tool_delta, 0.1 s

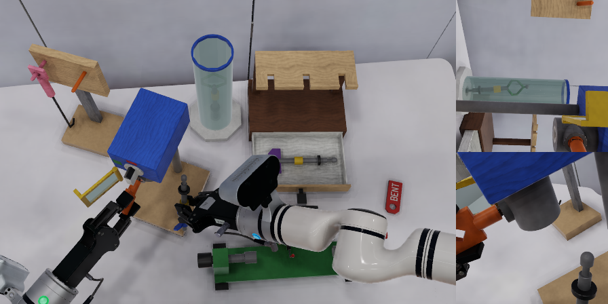R -71 811 250, -75 58 32, 57 33 75, 16. L -152 711 217, 60 -3 80, -9 -99 4, 32. Camera 914, 0 92 39, 100 0 0

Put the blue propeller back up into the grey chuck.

R512497517502504482485 L500500500500500500489
